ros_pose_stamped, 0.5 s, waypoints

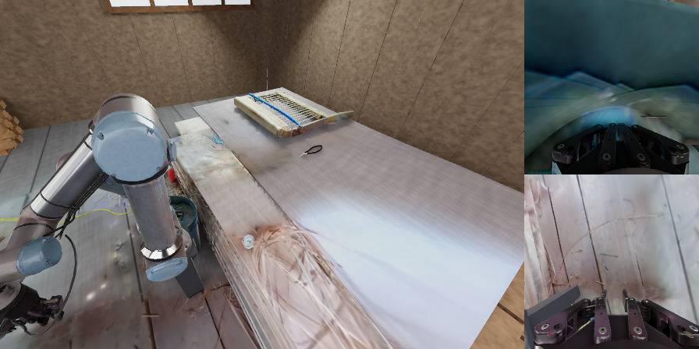R -360 -374 193, 3 0 -100, -97 25 -3, 32. L 61 103 -137, 31 40 -86, 87 -49 9, 0. Camera 60 -872 919, 41 64 -65, 84 -54 0
right_pose: {position: {x: -0.3600, y: -0.3736, z: 0.1927}, orientation: {x: -0.614, y: 0.789, z: -0.009, w: 0.014}}
right_gripper: {position: 0.0323}
left_pose: {position: {x: 0.0609, y: 0.1035, z: -0.1373}, orientation: {x: -0.826, y: -0.498, z: -0.247, w: 0.096}}
left_gripper: {position: 0.0002}

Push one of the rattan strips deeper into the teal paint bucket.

right_pose: {position: {x: -0.3601, y: -0.3737, z: 0.1927}, orientation: {x: -0.610, y: 0.792, z: -0.011, w: 0.015}}
right_gripper: {position: 0.0319}
left_pose: {position: {x: 0.0619, y: 0.1027, z: -0.1394}, orientation: {x: -0.828, y: -0.493, z: -0.249, w: 0.092}}
